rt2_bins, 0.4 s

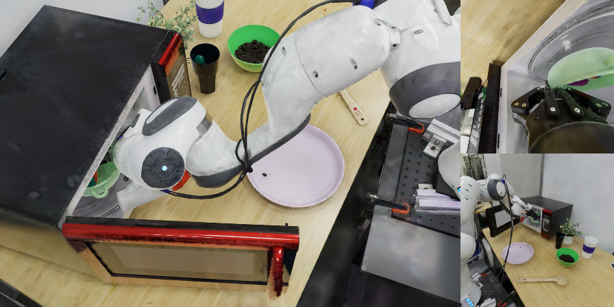R 780 280 118, 62 -37 -69, 62 77 15, 9. Camera 339 714 972, 19 -50 -84, -94 -35 0

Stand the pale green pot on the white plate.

0 128 128 128 128 128 128 255
